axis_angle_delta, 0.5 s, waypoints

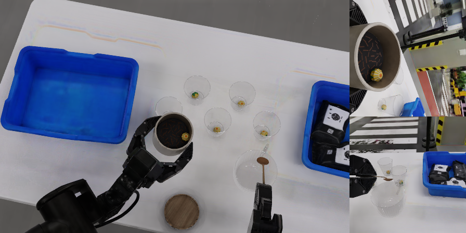R 372 -113 206, 76 1 -65, -65 -2 -76, 2. L 488 95 124, 87 -38 -31, -45 -88 -17, 89. Camera 149 24 1138, 34 8 -94, 22 -98 0

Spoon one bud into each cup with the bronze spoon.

right position: -1.4 0.9 -0.3; rotation: 0.20 -0.12 -0.97 3.1; gripper: 0.0
left position: -2.9 2.2 -6.6; rotation: -0.78 0.56 0.28 10.1; gripper: 4.7
